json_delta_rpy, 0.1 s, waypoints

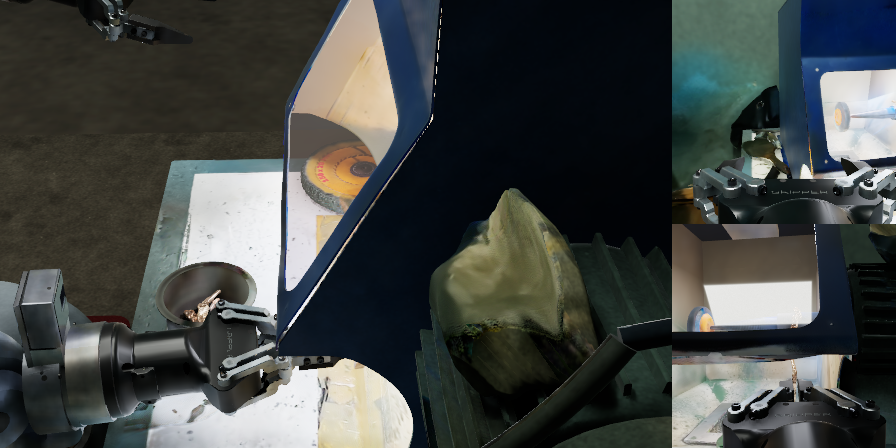R 445 -127 100, 99 10 5, 10 -99 0, 6. L 305 212 220, 96 -13 -24, -14 -99 -1, 103. Camera 413 -590 546, 2 81 -59, 100 -3 0

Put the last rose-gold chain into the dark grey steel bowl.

{"right": {"position": {"x": -43.7, "y": -6.4, "z": -4.0}, "rotation": {"roll": -0.3, "pitch": 1.6, "yaw": 6.7}, "grip": 0.00}}
